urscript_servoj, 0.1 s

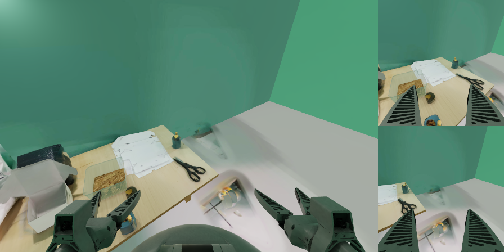R joints -129 2 8 -164 4 -18 5, 332 -258 262, 93 0 -38, 1 -100 2, 119. L joints 128 -4 -7 -162 -6 18 -7, 332 251 250, 92 -2 -38, 0 -100 5, 119. Base. Camera 38 23 707, 84 0 -55, 0 -100 0
servoj([-2.2449, 0.0416, 0.1432, -2.8690, 0.0737, -0.3104, 0.0928]) # right
rq_move(2) # right
servoj([2.2259, -0.0778, -0.1280, -2.8358, -0.1088, 0.3056, -0.1205]) # left
rq_move(2) # left
set_base([0.000, 0.000, 0.0000])

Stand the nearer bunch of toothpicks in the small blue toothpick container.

set_base([0.009, 0.002, -0.0107])
